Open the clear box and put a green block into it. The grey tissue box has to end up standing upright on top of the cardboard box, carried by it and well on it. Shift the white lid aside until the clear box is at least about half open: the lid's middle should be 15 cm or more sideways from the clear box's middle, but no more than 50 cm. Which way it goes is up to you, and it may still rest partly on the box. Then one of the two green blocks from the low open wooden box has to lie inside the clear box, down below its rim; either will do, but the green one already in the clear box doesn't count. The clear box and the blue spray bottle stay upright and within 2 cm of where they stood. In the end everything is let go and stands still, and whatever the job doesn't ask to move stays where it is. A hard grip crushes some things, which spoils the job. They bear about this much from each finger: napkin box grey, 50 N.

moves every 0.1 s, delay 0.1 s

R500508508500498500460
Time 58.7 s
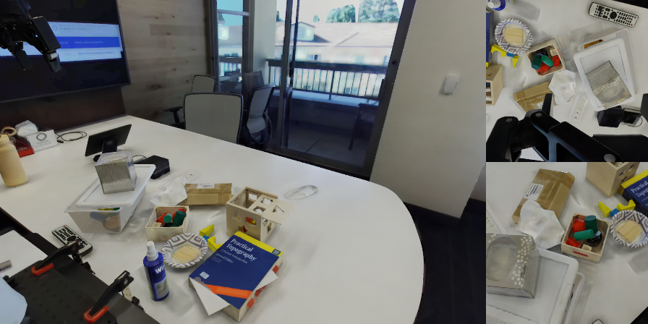C525 R390516404507597523407498536088e363465271

R500517516501496500460
R500527527502494500464
R499535534502492500474
R498539538501490500483
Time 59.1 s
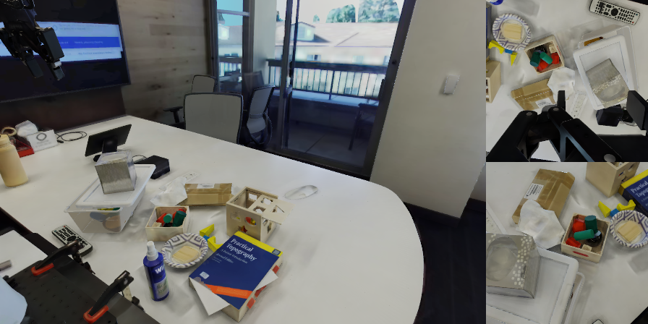C525 R391519407507597524406498534060e364464273

R497530529501492501493
R497529530501492501500
R497529532502491501500
R497532536502490500500
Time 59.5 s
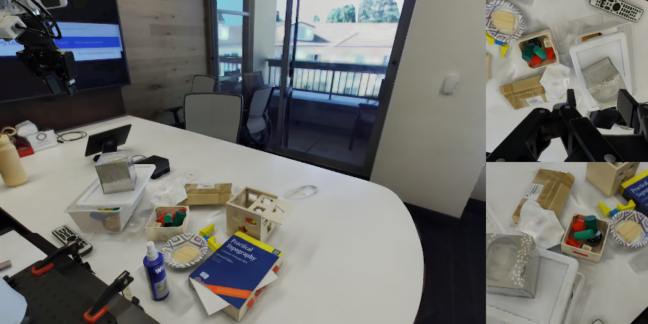C525 R391529415506597525404499528048e367458280

R497528530502492500500
R497530531501492501500
R497531533502491501500
R497534537502491501500
